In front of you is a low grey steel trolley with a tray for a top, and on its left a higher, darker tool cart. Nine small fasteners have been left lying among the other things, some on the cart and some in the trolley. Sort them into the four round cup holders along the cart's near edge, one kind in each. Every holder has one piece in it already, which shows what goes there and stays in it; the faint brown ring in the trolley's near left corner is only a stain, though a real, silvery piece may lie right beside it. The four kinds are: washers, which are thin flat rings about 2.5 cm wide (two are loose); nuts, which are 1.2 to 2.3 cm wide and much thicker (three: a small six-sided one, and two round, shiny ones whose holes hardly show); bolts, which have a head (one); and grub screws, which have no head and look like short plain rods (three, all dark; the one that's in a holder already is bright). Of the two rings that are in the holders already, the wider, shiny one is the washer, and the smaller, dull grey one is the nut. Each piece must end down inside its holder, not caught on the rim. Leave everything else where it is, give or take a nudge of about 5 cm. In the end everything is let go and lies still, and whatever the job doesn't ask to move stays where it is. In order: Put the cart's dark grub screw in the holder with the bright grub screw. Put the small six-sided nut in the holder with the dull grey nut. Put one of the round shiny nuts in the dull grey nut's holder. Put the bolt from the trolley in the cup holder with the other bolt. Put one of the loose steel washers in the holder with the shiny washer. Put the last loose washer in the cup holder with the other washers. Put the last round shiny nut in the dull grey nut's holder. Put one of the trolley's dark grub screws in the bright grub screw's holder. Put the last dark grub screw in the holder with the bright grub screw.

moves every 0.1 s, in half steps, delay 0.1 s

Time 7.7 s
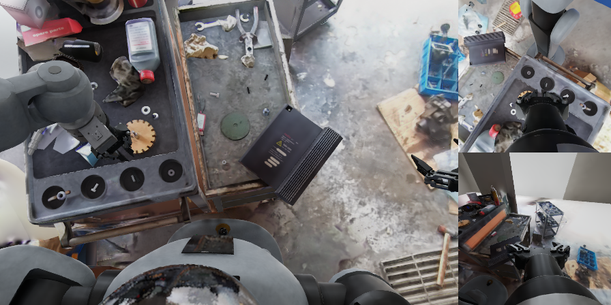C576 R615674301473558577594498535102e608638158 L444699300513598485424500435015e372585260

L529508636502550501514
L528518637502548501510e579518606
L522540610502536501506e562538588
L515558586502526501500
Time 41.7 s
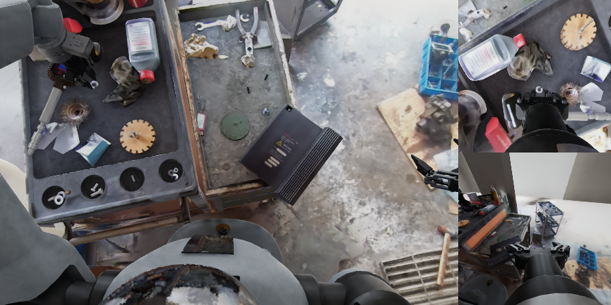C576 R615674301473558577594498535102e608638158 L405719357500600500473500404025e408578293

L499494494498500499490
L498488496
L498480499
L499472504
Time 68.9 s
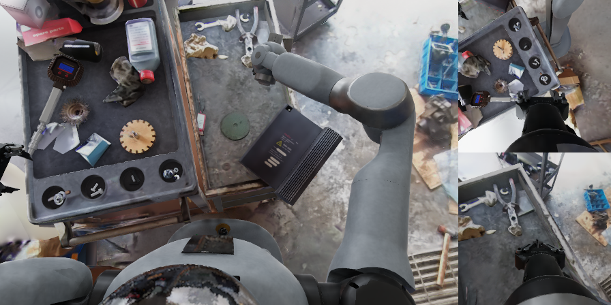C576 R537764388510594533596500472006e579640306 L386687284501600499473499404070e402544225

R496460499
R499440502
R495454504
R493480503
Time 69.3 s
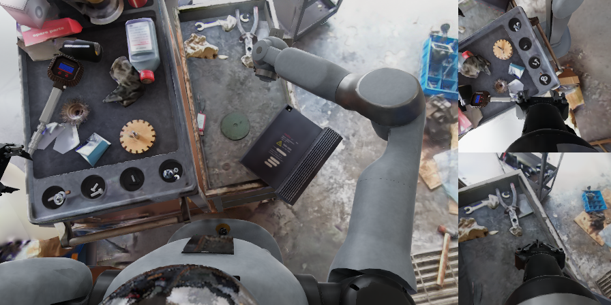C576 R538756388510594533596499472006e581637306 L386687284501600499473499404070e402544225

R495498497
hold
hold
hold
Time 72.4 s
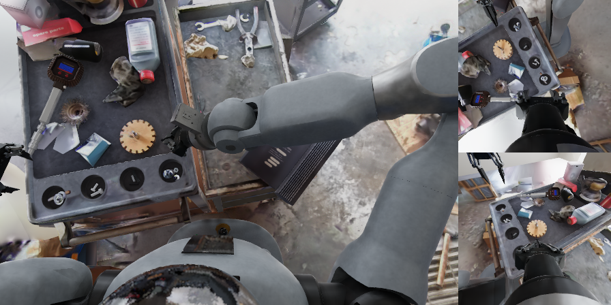C576 R456706305440579512522502597006e581603304 L386687284501600499473499404070e402544225

R406518398504468505496
R413524410502474504496
R439542439502482501496e443566522
R461556465502488501496e466576516
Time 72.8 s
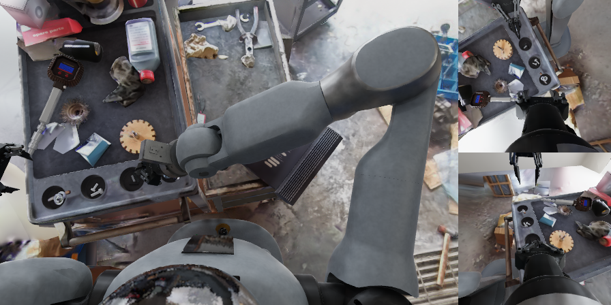C576 R442709289437577503504500600006e568608309 L386687284501600499473499404070e402544225

R483558486
R493550496
R499530502499502502514
R500514500499500502509
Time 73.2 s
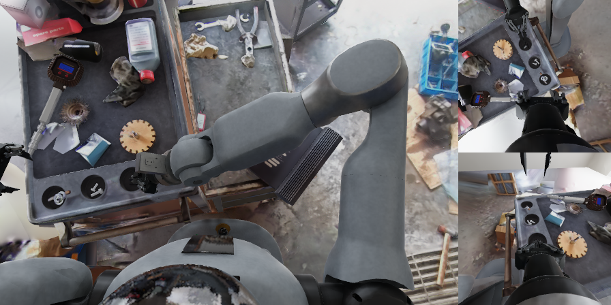C576 R439719286436577501501499600006e563618311 L386687284501600499473499404070e402544225

R497502501500500500507
hold
hold
hold
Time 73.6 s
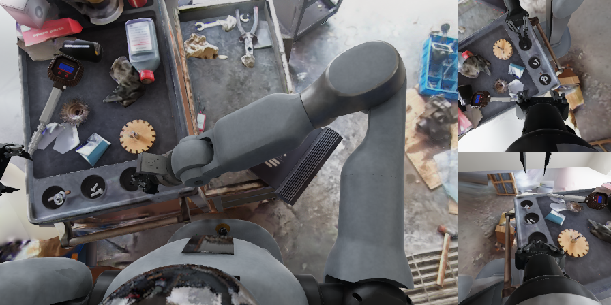C576 R439720286436577501501500600014e563618311 L386687284501600499473499404070e402544225

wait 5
R501478498
R501454498
R523434513502508501511
R547430523500514500511
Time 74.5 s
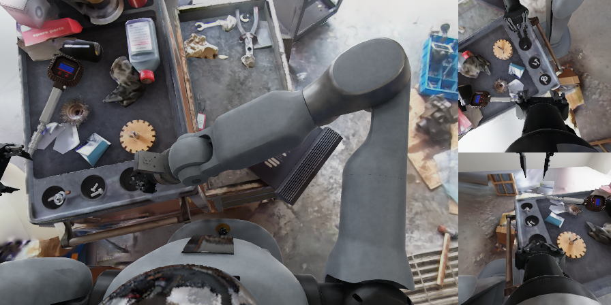C576 R439714286436577502503500600015e566615310 L386687284501600499473499404070e402544225

R581436533499526497523
R600438544501536496518
R616448542499540494527
R615452544499544494519
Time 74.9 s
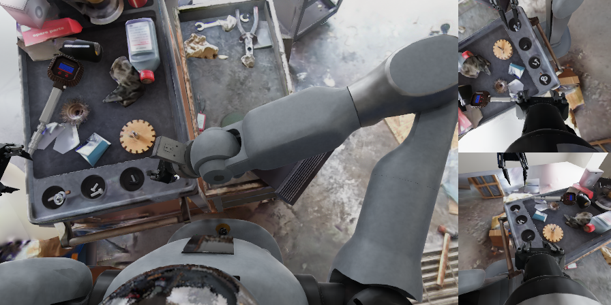C576 R456703295440579515524500597040e582607305 L386687284501600499473499404070e402544225

R616458545499542494526
R614458545498540496518e586448437
R605464544499532497512e579450434
R593470541502524497500
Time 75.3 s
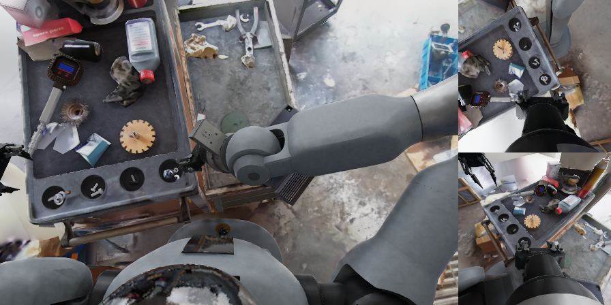C576 R478695304450582529551501586068e600600294 L386687284501600499473499404070e402544225

R568482528499514497500
R547488519
R523494508
R511496502e505484489
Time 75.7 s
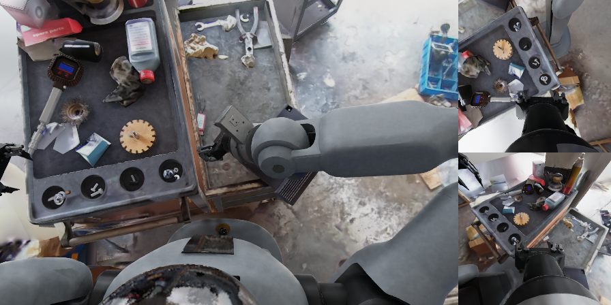C576 R490691310454582533558500581070e610596285 L386687284501600499473499404070e402544225

Re498484496
hold
hold
hold
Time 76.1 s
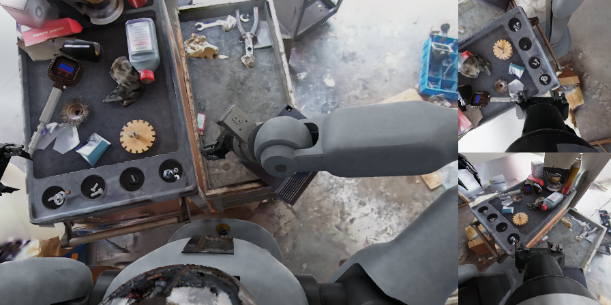C576 R491691310454582533558500581070e611595284 L386687284501600499473499404070e402544225

hold
hold
hold
hold
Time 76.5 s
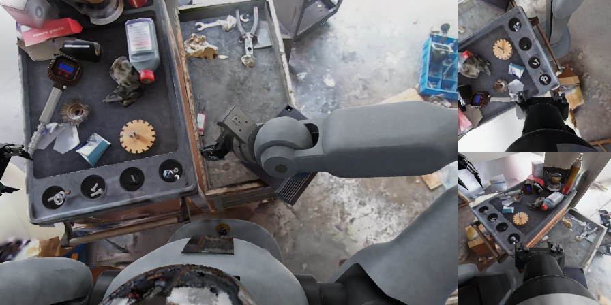C576 R491691310454582533558500581070e611594284 L386687284501600499473499404070e402544225

hold
hold
hold
hold
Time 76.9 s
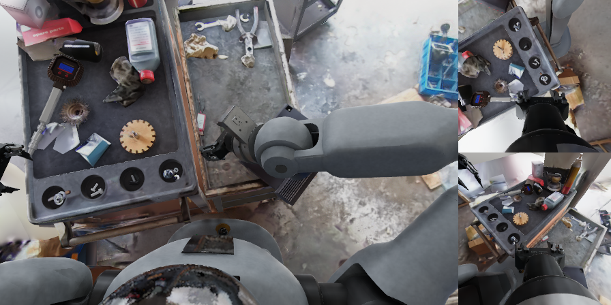C576 R491691310454582533558500581070e611594284 L386687284501600499473499404070e402544225

hold
hold
hold
hold
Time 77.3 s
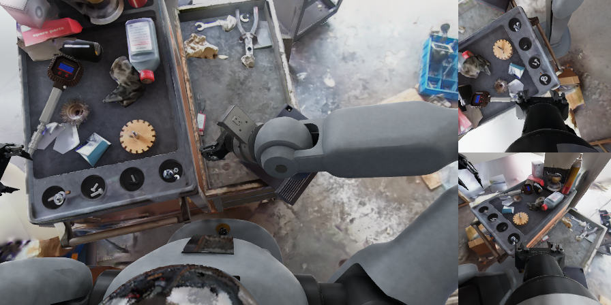C576 R491691310454582533558500581070e611594284 L386687284501600499473499404070e402544225

done
